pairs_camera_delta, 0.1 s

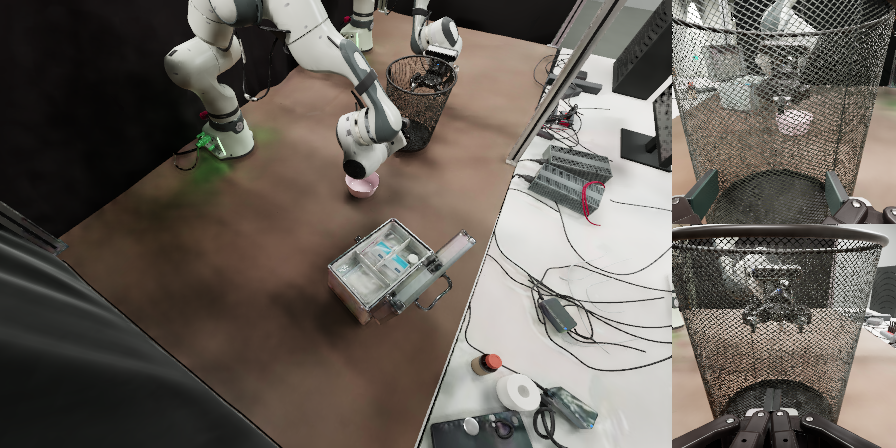R 230 -348 1001, 52 -57 64, 85 43 -30, 0. L 339 -503 1102, -50 79 -34, -86 -42 29, 88. Camera 768, 1 -58 -82

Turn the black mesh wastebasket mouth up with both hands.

R: position x=+4 y=-16 z=+6 rotation rx=+0.8 ry=-0.5 rz=-1.0 grip=+1 | L: position x=-10 y=+5 z=-10 rotation rx=-0.5 ry=+0.0 rz=+0.2 grip=-1
